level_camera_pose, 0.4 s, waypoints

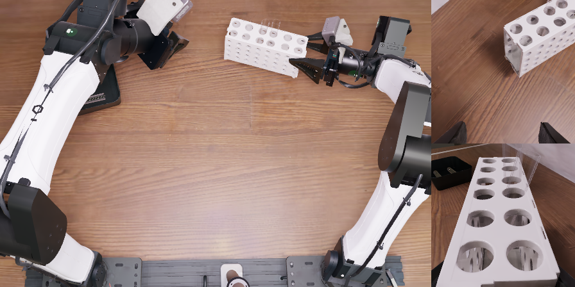R 169 779 416, -94 16 31, 32 6 94, 51. L -83 668 392, 54 70 46, 65 0 -76, 46. Camera 906, -1 97 26, 100 1 0
R542695354406516531532506594051 L479667348554570546565500424046

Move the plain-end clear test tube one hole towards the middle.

R584696350427516566567502574011 L479668348554571545565499424046
